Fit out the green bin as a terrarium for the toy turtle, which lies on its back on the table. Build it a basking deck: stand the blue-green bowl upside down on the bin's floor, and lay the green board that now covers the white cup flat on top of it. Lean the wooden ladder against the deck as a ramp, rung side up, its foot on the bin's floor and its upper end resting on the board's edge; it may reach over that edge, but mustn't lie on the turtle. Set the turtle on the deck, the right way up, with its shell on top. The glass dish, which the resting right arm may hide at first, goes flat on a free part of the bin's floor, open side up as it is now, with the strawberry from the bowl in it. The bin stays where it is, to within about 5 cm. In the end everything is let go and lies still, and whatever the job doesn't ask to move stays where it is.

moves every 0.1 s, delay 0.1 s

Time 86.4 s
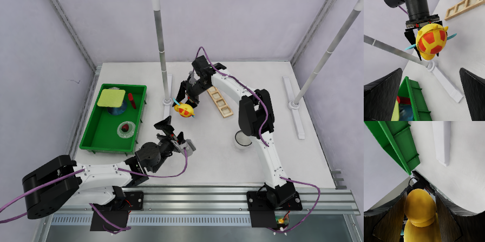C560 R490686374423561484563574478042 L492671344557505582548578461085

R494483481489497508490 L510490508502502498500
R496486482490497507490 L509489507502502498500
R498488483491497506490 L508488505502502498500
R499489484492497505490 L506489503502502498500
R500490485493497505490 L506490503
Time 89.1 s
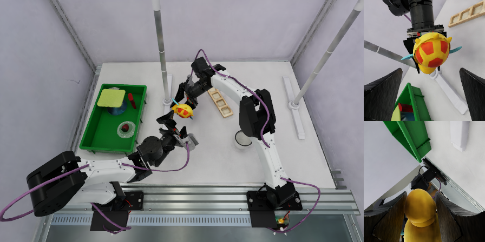C560 R488681368418552476558577471042 L495667349558503581550578462085

R500502502 L514501515496502496500
R500502502 L511501509497502497500
R500502501 L508500503498502497500
R500502501 L505500499499502497500
R500502501 L503501498499502497500
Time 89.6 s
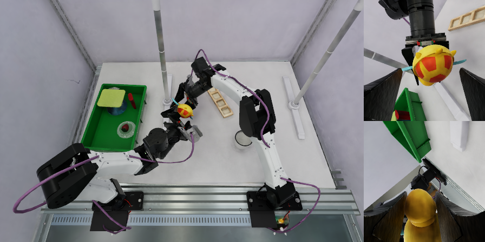C560 R488681369418553476558576471042 L499667355558504582552576460085

R500502501 L503501498499502498500
L502500498499501497500
L501499498
L503499502
L505499505
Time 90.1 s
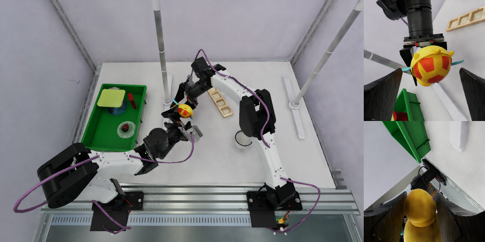C560 R488681369419553476558576471042 L500668354559504581552575459085

L507499508
L505496507
L505493507
L505493507
L506494509
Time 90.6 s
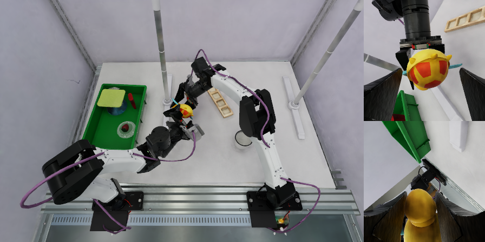C560 R488681369419553476558576471042 L501669356559505581552574458085

L505495508
L503495505
L501495502
L501495502
L501495502
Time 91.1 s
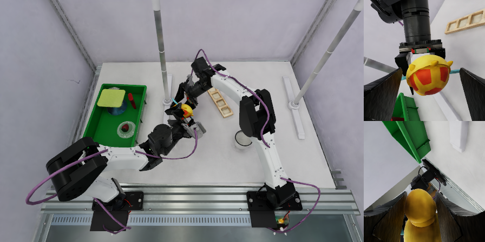C560 R488681369419553476558576472042 L503669358559505581552574458085

L500495502
L500496501
L500496501501500500460
L500498501501500500460
L500498501500500500460
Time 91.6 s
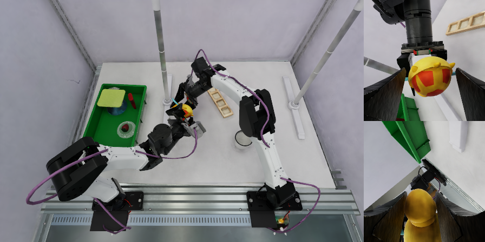C560 R488681369419553476558576471042 L503668358559504581553574458065

L500498501501500500460
L500498501501500500460
L500498501501500500460
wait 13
R500500500500499500514
R500500500500499500510
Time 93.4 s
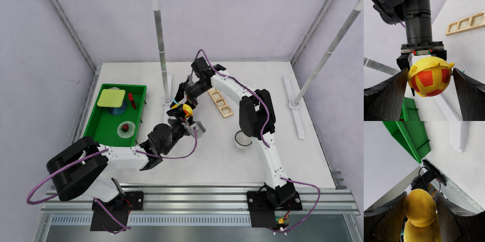C560 R488681369418553477558576471042 L503668358559504581553574458066

R501500500500499500520
R501498499500500500509 L500502498
R508488505502501501507 L500503498
R515478512504502502500 L500505498
R526469514505502501500 L499506498
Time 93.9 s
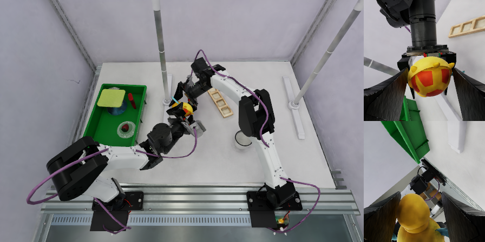C560 R488682369419553476558576472060 L503666359559501581554574460066

R534462516507502501500 L499506498
R533467512506502500500 L499506498
R535474504510501496500 L493505491
R536479498515501492500 L486505483498500500490
R538478496522501490500 L484501484495496497490
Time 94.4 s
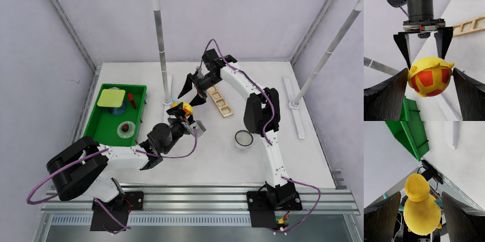C560 R499676375419555481559577475060 L503666359559501581554574460066

R542475498527501489500 L485495487492491494490
R542478503530502489500 L487497492488486491490
R542486510532502489500 L484505494484482491490
R541495512531503488524 L481507497482479490490
R539499514531503488524 L478507498481477489490
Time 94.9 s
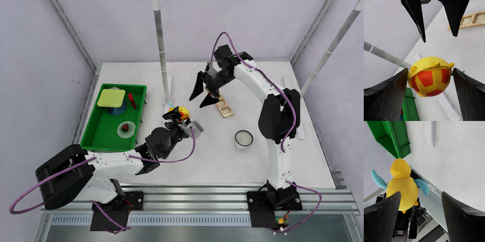C560 R512673371427568495569572493064 L499666354551505586562567459066

R537499514531503489517 L477506499482477488490
R537497516532503489500 L476507499482477487490
R535495517532503490500 L474508500483476486490
R534494519532503490500 L473508500484476486490
R533495519531503490500 L473507500485476485490
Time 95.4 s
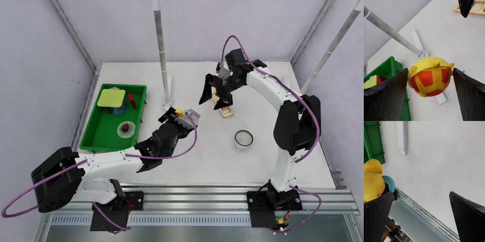C560 R525677371438577514578562510084 L493667355530517594580549466066

R532496519530503490500 L472506500486475485490
R531496519529503490500 L472506500487475484490
R530496520529503491500 L472506500487475484490
R529496521529503491500 L470509501488475485490
R528496521528503491500 L470511501488475485490
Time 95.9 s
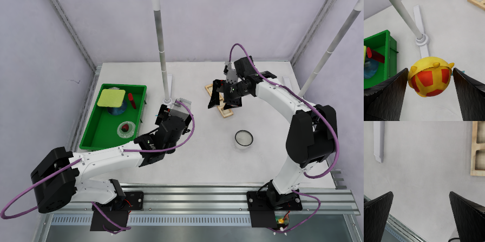C560 R535682372447578532585548524084 L488668355511528595594528481066

R526496521528503491500 L470512501489475486490
R525495522527503492500 L470513501489475486490
R524494522527504492500 L469513502490476486490
R523492522527504493500 L469512501490476486490
R521491522527504493500 L468510501491476485490
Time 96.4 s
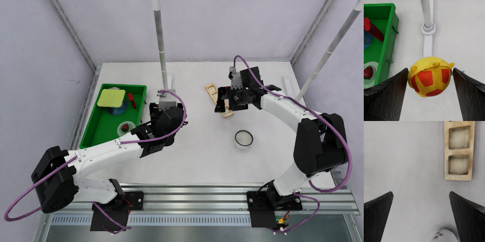C560 R544688373455575549589531533084 L480669358493539592600503507066

R520489522527504493500 L470507501492476485490
R518489524526504494500 L470507501493476484490
R517488524526504494500 L471508501492477484490
R514489523525503495500 L471509501492478484490
R511489522524503495500 L471509502492478484490
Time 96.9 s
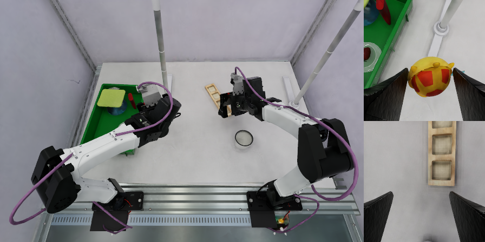C560 R548693375460569560590519538084 L472668360480547586594484531066

R509492522522503495500 L472508501493479483490
R507496523519504496500 L472508502493479483490
R505496522518504497500 L472508502494479483490
R503498521516504497500 L472507503494479483490
R502498518515503497500 L472507503494479483490
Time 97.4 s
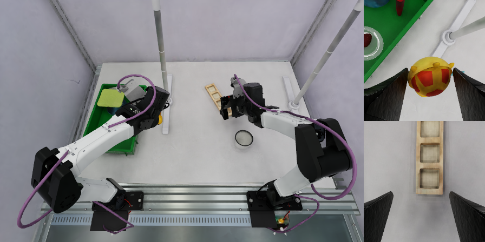C560 R550696379464562570591508540084 L463668364471556578577465553065

R501495518515503498500 L472506503493480482490
R501492517513503499500 L471506504494480482490
R501491516511503500500 L472506504494480482490
R501492514510503501500 L472507504493480482490
R500493512508503501500 L472507505493480482490
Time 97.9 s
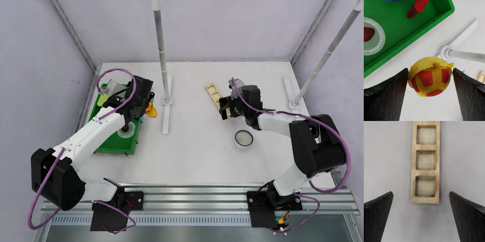C560 R550698382465557574591502541084 L451668370467566568549450572065

R500494511508503501500 L471507506493480481490
R501495510507503501500 L470507506493481481490
R501495509507503501500 L470507506493481481490
R501495509506503501500 L471506507492481481490
R501494508506503500500 L471507508492481481490
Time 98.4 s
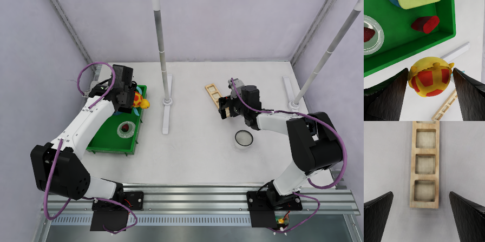C560 R549699383465556575591502541084 L440667375468574559520445581065

R501494508506503500500 L470507509492481480490
R501493508506503501500 L468509508491481480490
R501492508506503501500 L468509508490481480490
R501492508506504501500 L468510510490481480490
R501491508506504501500 L468511510489481480490
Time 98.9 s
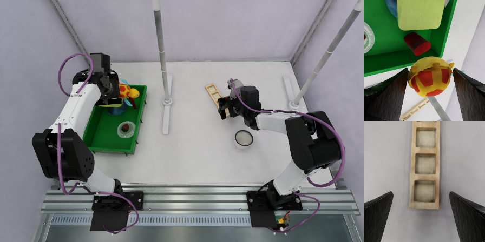C560 R549700384465556575591502541084 L426667384472583549487447584065

R501492507506503501500 L468514509488481479490
R501495505504502501500 L468516508487480479490
R501497502 L481514500489486484490
L485519498488486484490
L488521495487487484490
